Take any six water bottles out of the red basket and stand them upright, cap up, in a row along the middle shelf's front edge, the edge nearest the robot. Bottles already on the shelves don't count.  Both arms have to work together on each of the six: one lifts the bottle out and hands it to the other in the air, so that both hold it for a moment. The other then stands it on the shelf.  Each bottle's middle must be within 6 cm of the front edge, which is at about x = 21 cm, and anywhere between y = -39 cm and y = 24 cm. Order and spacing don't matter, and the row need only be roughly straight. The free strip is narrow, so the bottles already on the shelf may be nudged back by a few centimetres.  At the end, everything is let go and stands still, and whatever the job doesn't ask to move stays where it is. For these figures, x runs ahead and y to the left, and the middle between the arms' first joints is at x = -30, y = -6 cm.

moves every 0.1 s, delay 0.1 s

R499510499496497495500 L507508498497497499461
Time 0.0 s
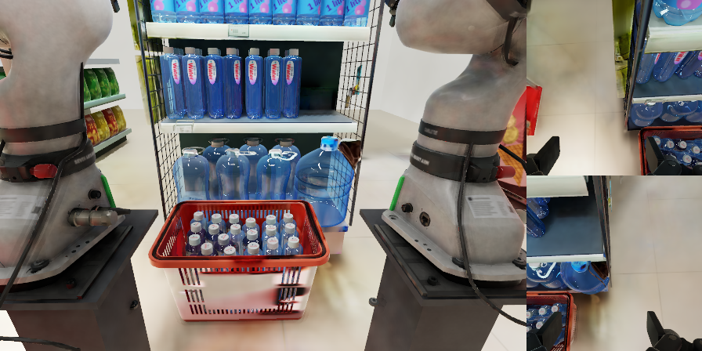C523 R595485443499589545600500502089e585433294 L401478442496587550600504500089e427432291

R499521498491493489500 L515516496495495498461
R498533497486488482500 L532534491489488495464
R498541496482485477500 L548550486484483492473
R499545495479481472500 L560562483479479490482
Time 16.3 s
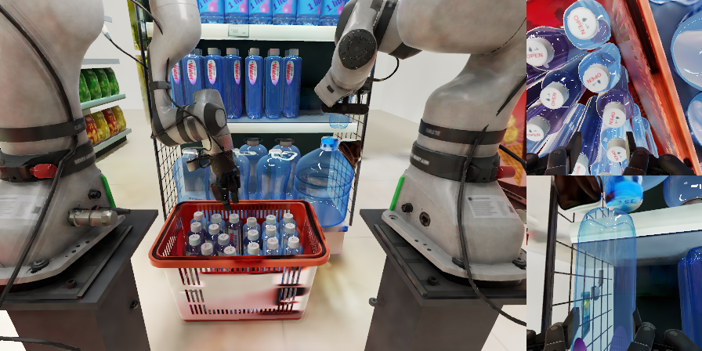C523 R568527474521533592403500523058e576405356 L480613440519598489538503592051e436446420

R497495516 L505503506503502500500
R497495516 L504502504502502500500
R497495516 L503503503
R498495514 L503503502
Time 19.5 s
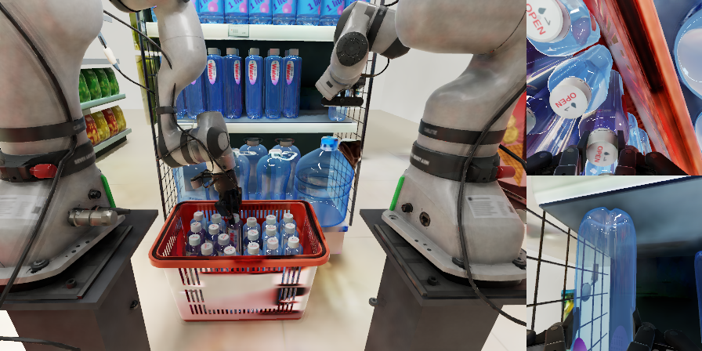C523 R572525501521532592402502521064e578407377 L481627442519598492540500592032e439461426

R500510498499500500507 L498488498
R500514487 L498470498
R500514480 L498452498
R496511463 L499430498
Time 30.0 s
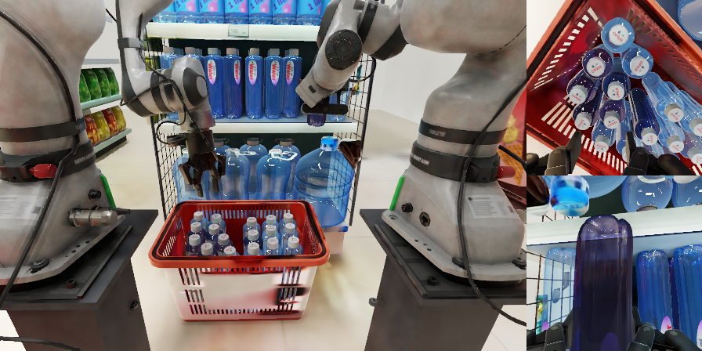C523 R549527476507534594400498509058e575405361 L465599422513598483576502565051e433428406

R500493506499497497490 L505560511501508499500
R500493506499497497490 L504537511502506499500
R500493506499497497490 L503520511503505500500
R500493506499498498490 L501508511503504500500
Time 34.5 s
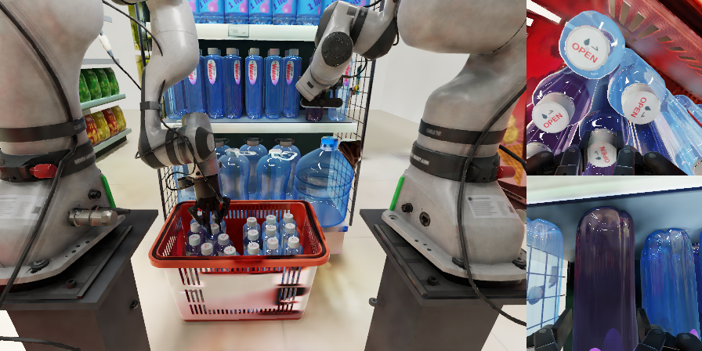C523 R550527498507534594400500507072e575408378 L466627426513598484580500560030e437457425

R499507497 L499501497
R499503499 L499501497
L499501497
R499498500 L499501497
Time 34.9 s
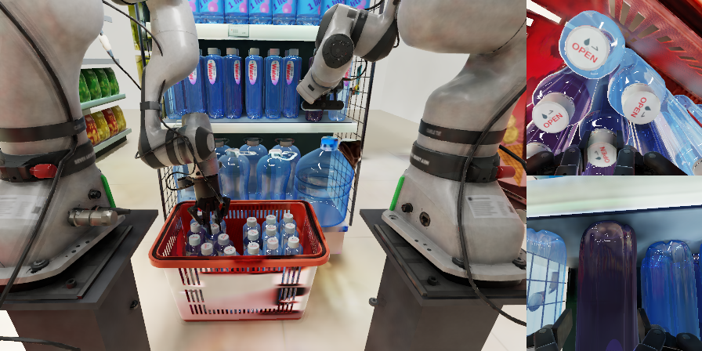C523 R550530498506536593400501506072e575408379 L466627426513598484580500560030e437457425

R499498501 L499501497
R500497493 L499493497
R501497485 L499485497
R500495466 L499464497
R499492448 L499443497
R490498429502500500518 L499420498
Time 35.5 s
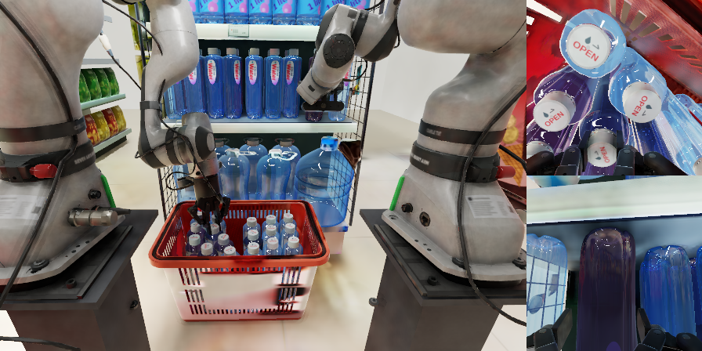C523 R550531493505538592400501505072e575408377 L466626426512598482581500559030e437453423

R481503416503500501518 L500401500
R470517417504499501515 L500390500
R464528422505499501505 L498386499
R461540432505499501500 L496386498502498501490
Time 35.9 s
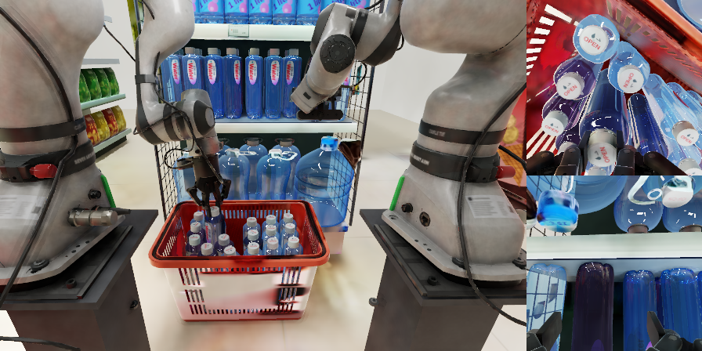C523 R540537471502539592400502502090e571407371 L468605427513597480581501558030e435436412

R458549440505500501500 L494388497503498501490
R456557445503500501500 L493391496503498501490
R454564447502500501500 L493393496504497501490
R452568448501500502500 L494395498504490502490
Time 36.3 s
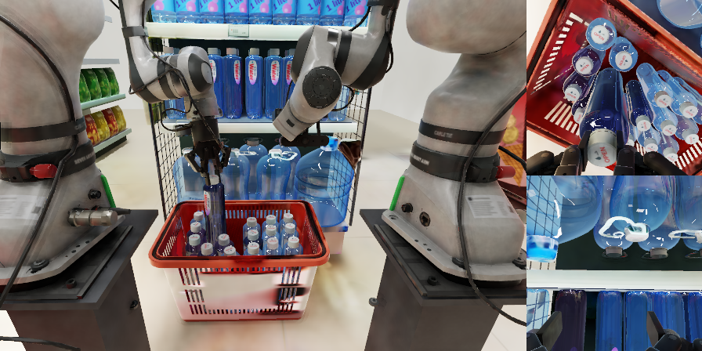C523 R526549453499535593400502498089e561413380 L468579426513597479582502557030e431416390

R450569449 L495397500505483502490
R453566452501502501500 L509411515505473502490
R457562455501502501500 L523425528505465502490
R469549464501503500500 L541449539505459501490
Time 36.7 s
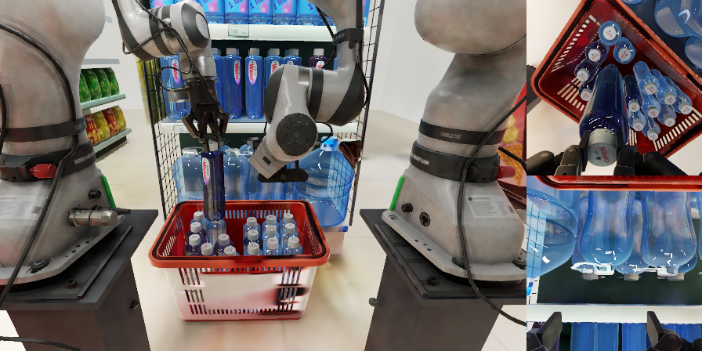C523 R510567439495536593400500494089e544427396 L470556429515597483569503573030e428407368

R479536473502504500500 L556467545503457500490
R491519485502504500500 L567480540502458499490
R499507493503504501500 L573488536502459499490
R504498498503504501500 L571492528503463499490
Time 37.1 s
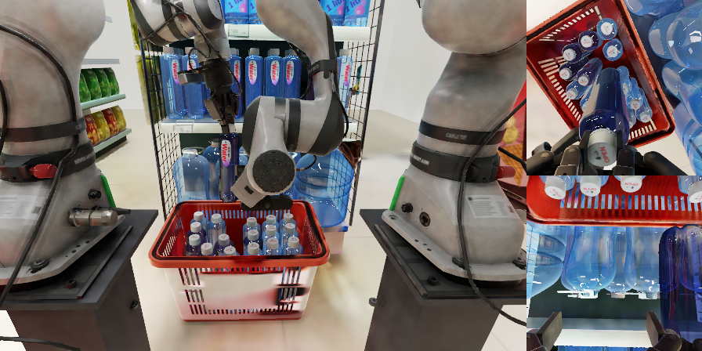C523 R503577432495537593400501494089e534439402 L485550437518598490534503594030e429407367

R506494500503504501500 L567492522503467499490
R506493499503503501500 L555490518503477499490
R507493499503503501500 L544488516504486498490
R505494498502502501500 L529486516504492498490
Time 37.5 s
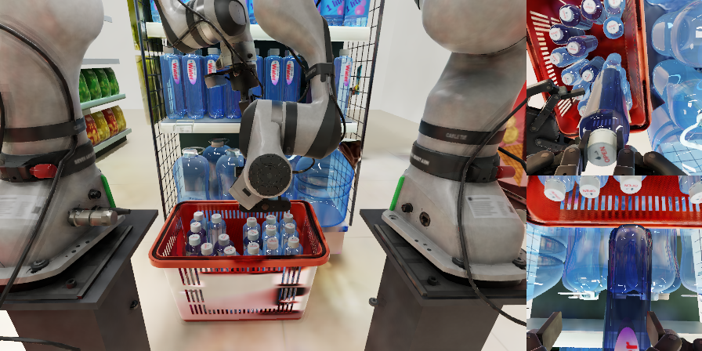C523 R504577433497536593400501496089e533441402 L500551439519598494510504599030e432409374

R503496497 L518485516505495499490
R502497497 L511485515505497499490
R501498497 L509484514505497499490
R502499498 L508484513505498499490
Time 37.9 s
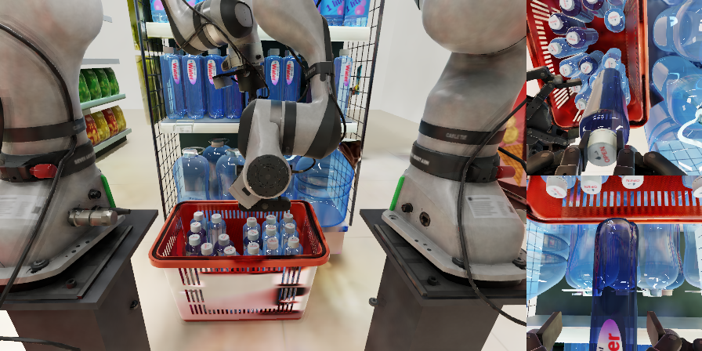C523 R504576432498535594400500498089e533441402 L503552440520598494508505600030e433410376

L508484513505498499490
L507485511505498499490
L504488506503499499490
L501492501
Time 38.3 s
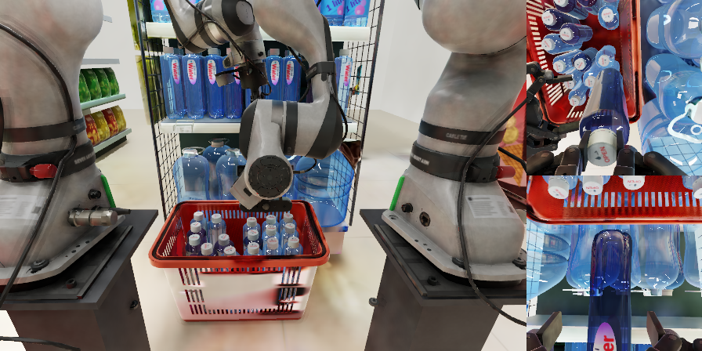C523 R505576432498535594400500497089e533441402 L505549444521598498506501600030e433410376

L499496498
L498498497
L497500496
L496502496
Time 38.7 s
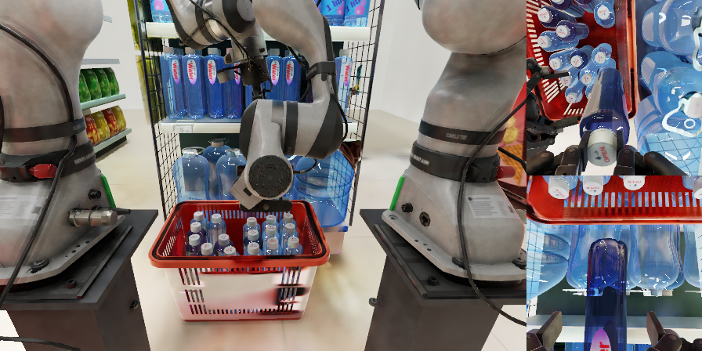C523 R505576432498535594400500497089e533441402 L505547444521598499506500600030e433409375

L496502496
L497501497
L498500498
hold
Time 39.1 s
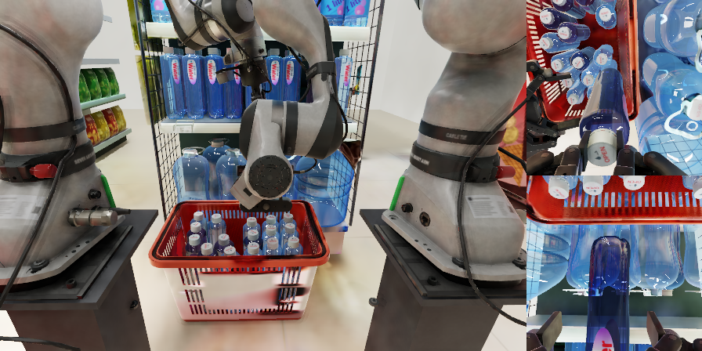C523 R505576432498535594400500497089e533441402 L505548443521598498506500600030e433409374

hold
hold
hold
hold
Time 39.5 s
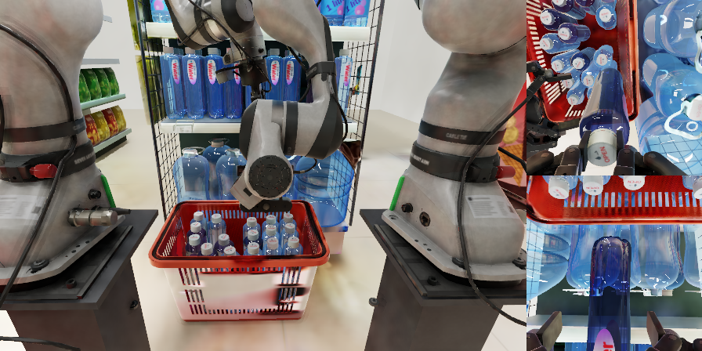C523 R505576432498535594400500497089e533441402 L504548443521598498506500600030e433409374

hold
hold
hold
R496499510
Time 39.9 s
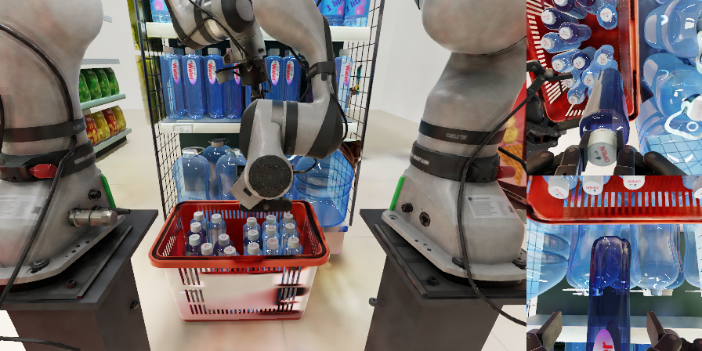C523 R505576432498534594400500497089e533440402 L505548443521598498506501600030e433409374

R494499519
R494500534
R495502546
R497505545497500498500
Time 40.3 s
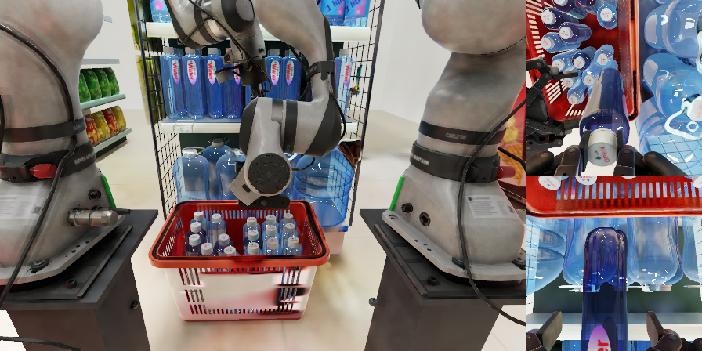C523 R503574438496533594400498497089e535439403 L505548443521598498506501600030e433409374

R498506539496501497500
R498506524496500497460
R497505512497499498460
R496505504498499498460
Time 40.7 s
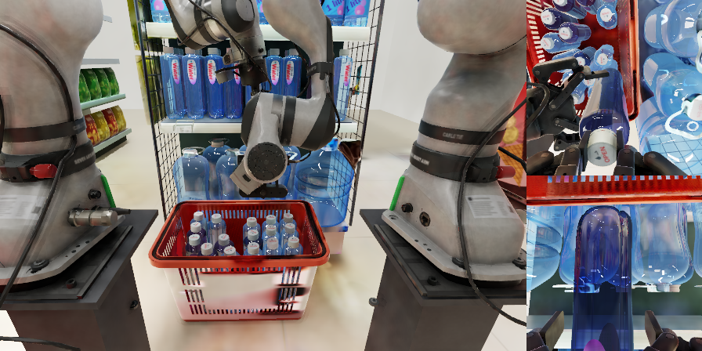C523 R504574447498534594400499498076e539438405 L505548443521598498506501600030e433409374

R496506502498499498460
R497506501498499498460
R497506501498499498460
R497506501498499498460
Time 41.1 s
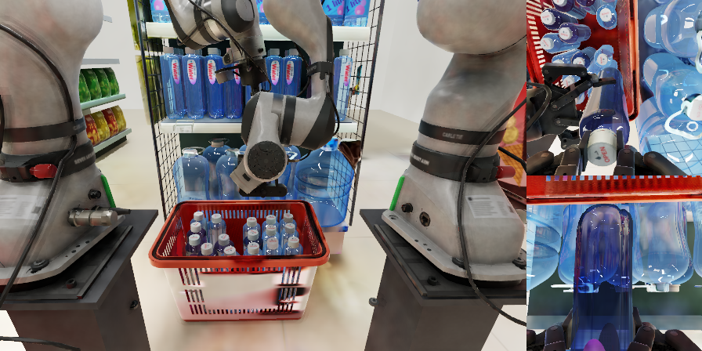C523 R503574448498534594400499498058e539438405 L504548443521598498506501600030e433409374

R497506501498499498460
R498506501
R499505501 L503500500
R499505501 L504499500501500500531
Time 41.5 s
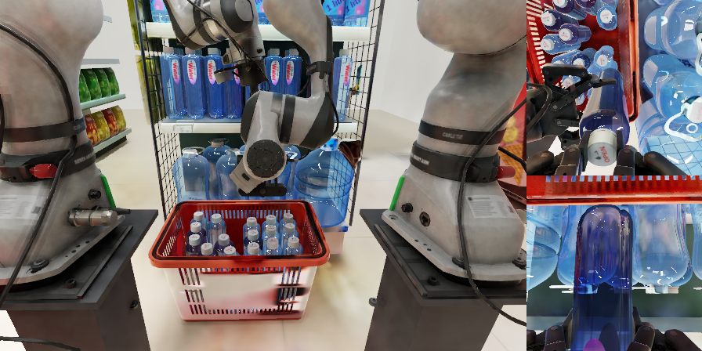C523 R503574448497535594400500497058e539438405 L504548443521598498506501600030e433409374

R499504500 L504499499501500500531
R499504500 L504499500501500500531
R499497503 L502501499500500500522
R498492504504501501490 L498506498499499501514
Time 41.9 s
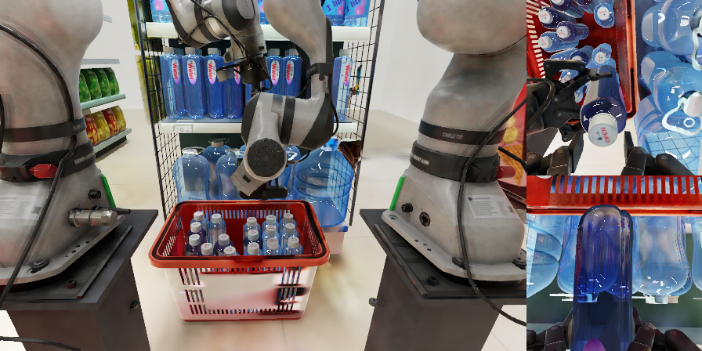C523 R503578447498539592400501497058e539438406 L506546444522598500507499600055e433409373

R498490503504500501490 L496508498498499501505
R499490503504500501490 L495508498
R500492500503500501490 L495508498
R500494499 L496507499
